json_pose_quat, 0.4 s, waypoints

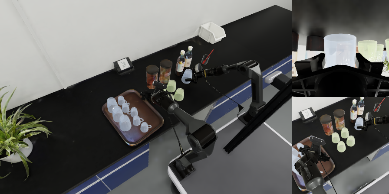R 513 -174 65, 66 62 -43, -70 71 -5, 69. L 369 266 221, 56 -19 -80, 68 67 31, 79. Camera -121 618 1002, 53 -33 -78, -53 -85 0
{"right": {"position": [0.513, -0.174, 0.065], "rotation": [0.499, -0.332, 0.779, 0.183], "gripper": 0.069}, "left": {"position": [0.369, 0.266, 0.221], "rotation": [0.311, 0.406, 0.859, 0.036], "gripper": 0.079}}

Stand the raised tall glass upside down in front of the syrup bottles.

{"right": {"position": [0.522, -0.182, 0.057], "rotation": [0.503, -0.319, 0.780, 0.189], "gripper": 0.034}, "left": {"position": [0.389, 0.364, 0.171], "rotation": [0.282, 0.227, 0.932, 0.008], "gripper": 0.078}}
